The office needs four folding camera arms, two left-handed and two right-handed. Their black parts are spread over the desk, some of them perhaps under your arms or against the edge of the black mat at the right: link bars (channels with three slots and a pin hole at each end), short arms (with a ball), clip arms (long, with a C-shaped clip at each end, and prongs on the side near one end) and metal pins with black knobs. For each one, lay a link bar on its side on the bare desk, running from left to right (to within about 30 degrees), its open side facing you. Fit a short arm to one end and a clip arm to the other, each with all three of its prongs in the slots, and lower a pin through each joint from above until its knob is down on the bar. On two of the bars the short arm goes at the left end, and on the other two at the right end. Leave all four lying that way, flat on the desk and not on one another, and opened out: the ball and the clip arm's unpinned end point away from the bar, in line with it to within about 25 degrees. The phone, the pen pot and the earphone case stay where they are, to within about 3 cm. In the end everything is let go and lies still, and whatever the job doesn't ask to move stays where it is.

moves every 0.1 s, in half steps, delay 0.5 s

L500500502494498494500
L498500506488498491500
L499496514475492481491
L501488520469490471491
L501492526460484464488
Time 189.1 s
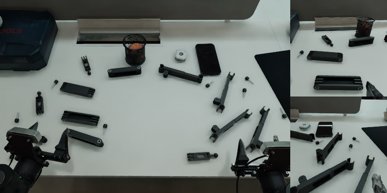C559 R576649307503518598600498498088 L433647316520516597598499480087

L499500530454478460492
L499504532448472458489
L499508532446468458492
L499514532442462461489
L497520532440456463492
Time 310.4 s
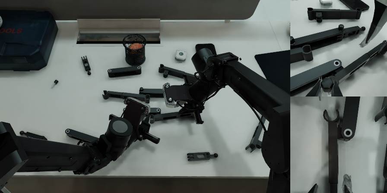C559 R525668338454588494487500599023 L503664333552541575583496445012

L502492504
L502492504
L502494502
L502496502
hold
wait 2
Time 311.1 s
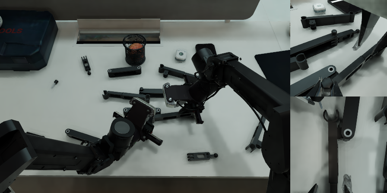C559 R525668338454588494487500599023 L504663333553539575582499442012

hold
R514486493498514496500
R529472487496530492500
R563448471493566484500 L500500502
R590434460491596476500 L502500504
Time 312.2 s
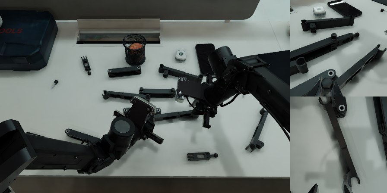C559 R539653330465593514538501592023 L506661335553537576582499443012

R569498479512584505500 L502516502
R542500494510552504500 L500510502
R520504503506524500500 L500506500
R510504506504512498500 L500504500
R508504508502506496500
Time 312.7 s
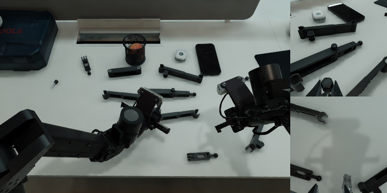C559 R563646317492592538598499522023 L510663342553537576582500443012

R508502508502504496500 L498504498
R508502508
R506502508
R504502506
R504502504
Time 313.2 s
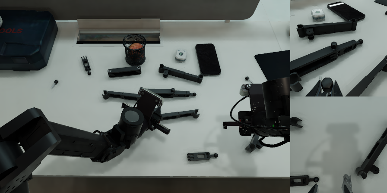C559 R568646316498591542600502501023 L510664343553537576582500443012

hold
hold
hold
hold
hold
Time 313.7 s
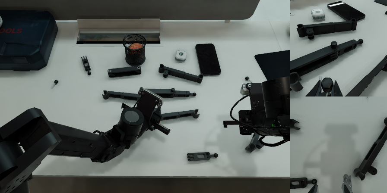C559 R568646317500590543600500500023 L510664342553537576582500443012

L502502498
L502510498
L502518500
L500522500
L500520500
L500510500
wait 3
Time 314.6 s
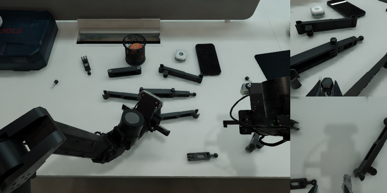C559 R568646317500590543600500499023 L510668342553538576582500443012

hold
L500508500
L500516502
L500520502
L500520500
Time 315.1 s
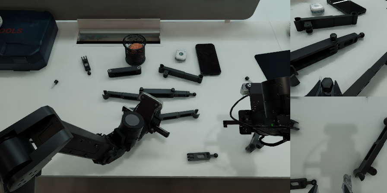C559 R568646317500590543600500499023 L510669342553537576582500443012

L500510500
L500506498
L498508498
L498506498
L498506498
L498508498
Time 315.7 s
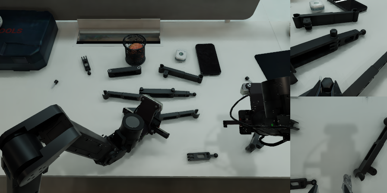C559 R568646317500590543600500499023 L510672342553536577582499443012

L498506498
L498506498
L498506498
L498506498
L498506498
L498506498
L500506498
R486504495494484494500 L500504498498500502514
R473508489490466490500 L498504498498500502513
R449516476481432481507 L498502500498500502509
R432524467475404473507 L494498502
R422538461473388471507 L492492494
R424546459473384473505 L487484489
R424556461473382477505 L477468479
R424564461473380479500 L475452469502496498500
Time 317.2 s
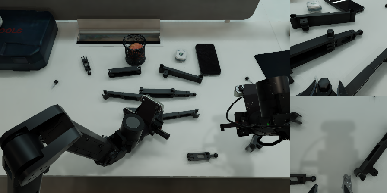C559 R564648315499593537598494519026 L511672342555536575581499442023

R430568463475390483500 L457434474498492500500
R436568467479398487500 L441424483494486502500
R459544480488436495500 L421430488488480509500
R481520487492468498500 L409440486483478513500
R494502494496488500500 L401446482481478513500
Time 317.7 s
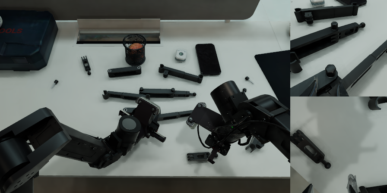C559 R546661307497599511541491591035 L506671337552542575582501443023

R498500494496494500500 L399450481478476511500
R500498494 L395452481476476509500
R500498494 L389452479474474509500
R500498494 L379458475470472509500
R500498494 L373464472466470508500
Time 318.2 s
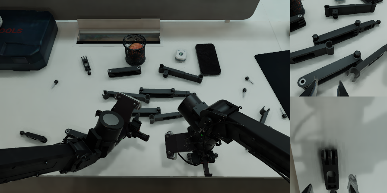C559 R537670303500600501495499600035 L486657331537555575589503454023

R500498494 L371472470466470504500
L374478470466472502500
L389488473468474497500
L399494477472476497500
L433494485484486497500
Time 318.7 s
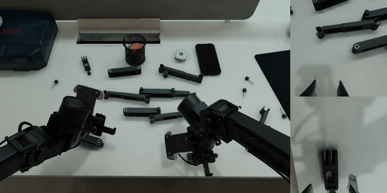C559 R537670303500600501494499600035 L456648325513576564597504475023

L464490496494494496500
L490488506
L501486512506502498500
L505484514508502500500
L503484516508502500500
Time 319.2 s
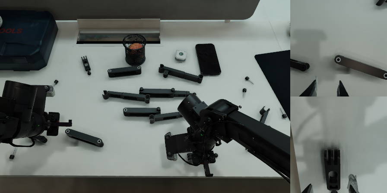C559 R537670302500600500494500600035 L428648317499591541600502499023

L503484516508502500500
L503486516508500500500
L503488512508500500500
L502492508
L502494506
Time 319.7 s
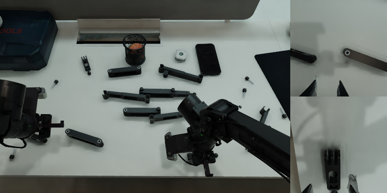C559 R537670302500600500494500600035 L427648316500592539600500500023

L500498504
hold
hold
hold
hold
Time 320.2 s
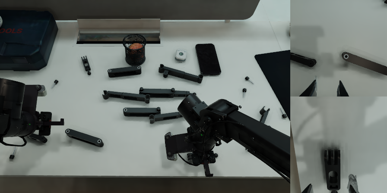C559 R537670302500600500494500600035 L427647318500591542600500499023

R500510500
R500520502
R502540502
R502556502
R500548502
R498536504
R498520504502500500464
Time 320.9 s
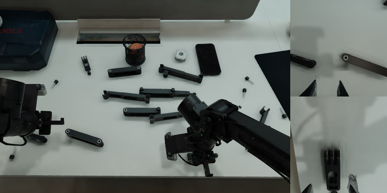C559 R537671302500600500494500600035 L427646318501591542600500499023

R500510502502500500464
R502504500502500500479
R502504500502500500479
R502504500500500500479
R502504500
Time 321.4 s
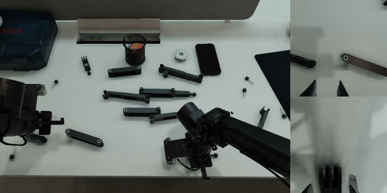C559 R537680302500600500493500600021 L427646318501591542600500499023

R500504500
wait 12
R500490500 L514490499498518504500
R500476502 L526482499498536506500
R498446500500496502490 L552466496499572514500
R494420500502494504490 L572456493501600522500
R470412497507464520490 L582454490503616524500
R450416496512436534490 L582460488505620524500
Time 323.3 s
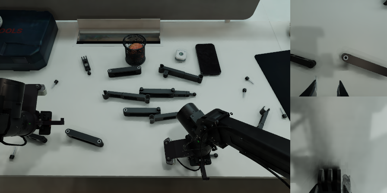C559 R537680302500600500493500600021 L428646318501591542600501496023

R430420499522412545490 L581466486511622524500
R420426502532400549490 L581468486515624521500
R416432504544398548490 L581472486519624517505
R416438506552398548490 L583476486519622515505
R416446506560400545490 L583482486523622511500
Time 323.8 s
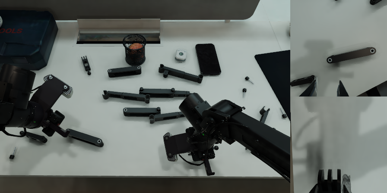C559 R533665304488599504475493596022 L443637318517591537570515430023

R416450504566402545490 L583486486526622509500
R418456506574408545490 L583490484530622505500
R418460504578412545490 L585492484532622501500
R424464503580420540490 L583498486536620496500
R428470503580426540490 L583502486538620494500
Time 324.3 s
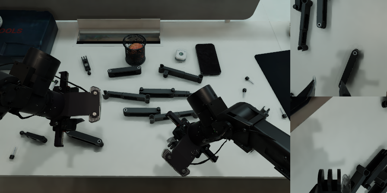C559 R515652305447584509426449543021 L462631317535591523481531407028

R452478502555452528490 L566502489530594493500
R472480501533472519490 L548500490522568491500
R486482501516488509490 L524498491512536493500
R492488498506494506490 L512494491504516496500
R496490498 L506494492500506498500
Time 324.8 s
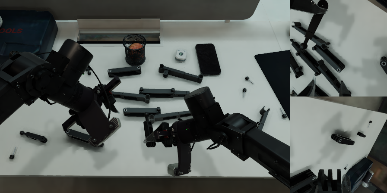C559 R498647305419558504446427458021 L482631316548587505417547470028

R496490498 L506496492
R496490498 L504496492
R496490498 L502496492
R496492500 L502498494
R496492500 L502498496
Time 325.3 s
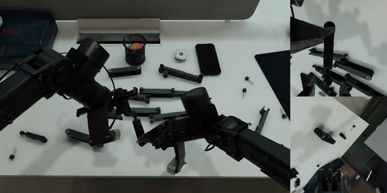C559 R495645306414552503456431442021 L487631315551586500414551500028

R498494500
hold
hold
hold
L506510500
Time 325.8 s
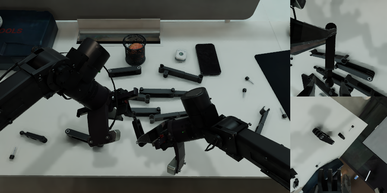C559 R494645306414551502458431442021 L487631315552586498414552500028

L510518500
L520536503
L528548505
L526542505
L518530507
L508516508502494500473
L502510508502494500473
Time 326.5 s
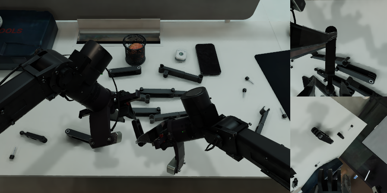C559 R494644306414551502458430442022 L489634314552585497415552501028

L500504506502496500486
L498502506502498502487
L498502506502498502487
L498502506502498502487
L498502506
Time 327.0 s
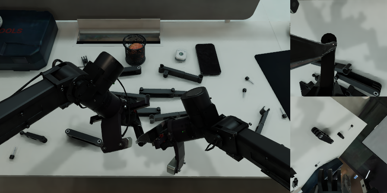C559 R494645306414551502458430442022 L494640314552585497415552500014

L498502506
L498502506
L498502506
L498502506
L500502504
hold
R498500500500500500516
R498498498500500500516
R498498498500500500512
R502502498 L498498496
R502504498 L498498494
R502504498 L500498494
R502502498 L500498496
R506500500 L500498496
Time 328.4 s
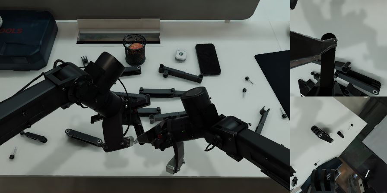C559 R494644306414550503458431441036 L494641315552586499414552500014

R508498500 L500498496
R530484503
R550474504
R577476523498510490500 L496500502498496498490
R596490542495522480500 L492500504496492498490
R615514563489534468500 L469508525476464499490
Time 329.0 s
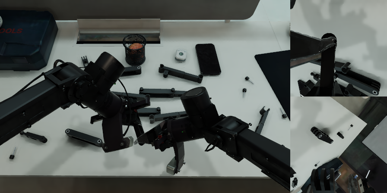C559 R494644305414551502457430442036 L494641315551586498414551500014

R626530576484540461500 L446516546458438498490
R630542582482542457495 L425536563442416497490
R630548580480542455495 L421548566434406495490
R630552578480540455495 L421566566432404491490
R632554576478538457500 L423578566431402489490
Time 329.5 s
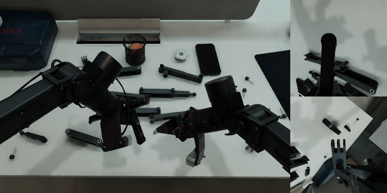C559 R512638313419557511446432450036 L491641317552586499415551491014

R631558574476536457500 L431588565435408487490
R631560572474536459500 L435592563441412487490
R629564570474534459495 L460574542457438488490
R629566568472532461495 L481554525473460489490
R625568562470530463500 L508542510488482491490
